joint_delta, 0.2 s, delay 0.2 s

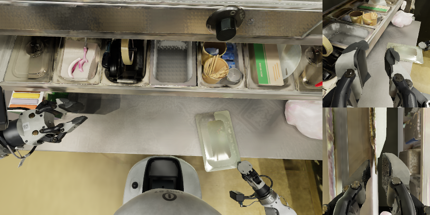R joints 35 64 -61 -102 -132 36 -62, 188 -332 6, 77 63 0, 0 0 100, 16. L joints 122 -21 -154 -127 -25 -42 -38, 315 211 412, 39 -92 -6, -92 -39 0, 21. Camera 239 24 762, 26 1 -97, 3 -100 0

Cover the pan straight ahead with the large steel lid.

R493505505487498495508484 L500500500500500500500501
